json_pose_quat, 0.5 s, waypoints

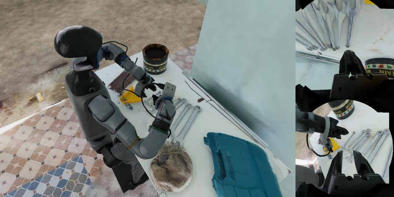R 257 -98 118, 29 73 -61, 68 -61 -41, 26. L 313 10 49, 49 -14 -86, -9 97 -21, 0. Camera -66 -517 783, 34 53 -78, 84 -54 0
{"right": {"position": [0.257, -0.098, 0.118], "rotation": [0.335, -0.851, -0.288, -0.285], "gripper": 0.026}, "left": {"position": [0.313, 0.010, 0.049], "rotation": [0.248, -0.068, 0.962, -0.091], "gripper": 0.000}}

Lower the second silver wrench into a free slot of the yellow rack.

{"right": {"position": [0.256, -0.097, 0.117], "rotation": [0.336, -0.851, -0.288, -0.283], "gripper": 0.025}, "left": {"position": [0.318, 0.007, 0.041], "rotation": [0.217, -0.049, 0.974, -0.037], "gripper": 0.016}}
